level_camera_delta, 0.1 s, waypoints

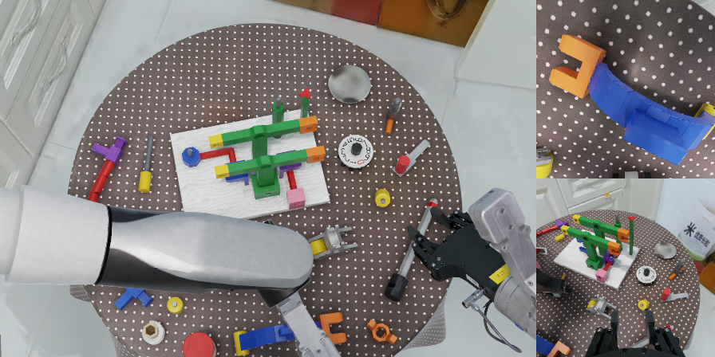R 199 889 236, -51 55 66, 79 0 61, 31. L -26 1060 223, -10 98 18, -82 2 -57, 30. Camera 1075, 0 95 32, 100 0 0

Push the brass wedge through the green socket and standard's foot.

R500500500500500499501 L505455490500501501501
